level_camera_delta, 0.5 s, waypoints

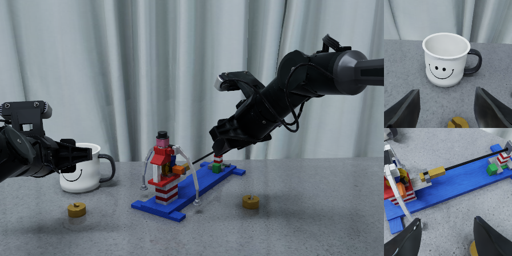R 68 234 729, -44 69 58, 80 2 60, 48. L -244 241 684, -2 34 94, 100 -5 4, 51. Camera 369, 0 27 96, 100 0 0

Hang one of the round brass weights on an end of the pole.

R561576493489530493504 L522581489480506505501
